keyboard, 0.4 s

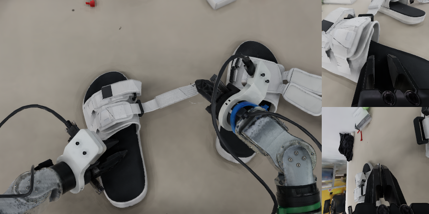R 71 583 335, -49 45 75, 56 82 -12, 2. L -76 629 231, 70 43 58, 63 2 -78, 20. Camera 661, 0 89 45, 100 0 0

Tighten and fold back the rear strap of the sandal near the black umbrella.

R> d5 r1 w2 x2
